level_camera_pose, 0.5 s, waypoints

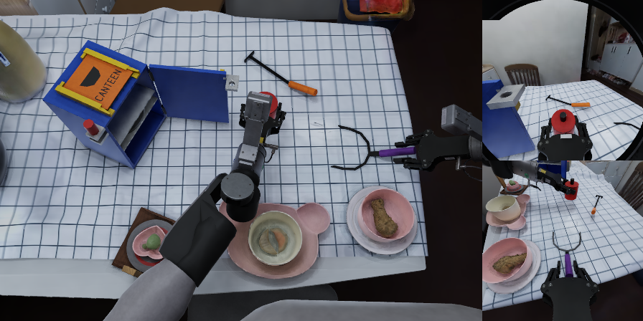R 357 809 341, -74 65 18, 24 0 97, 31. L 53 776 441, 22 34 91, 97 1 -23, 58. Camera 856, 0 93 37, 100 0 0
R589702335426565518524500597031 L513694360522534591597501477058

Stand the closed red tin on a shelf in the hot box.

R589695336427565520526500597032 L493691345513534593599500486051
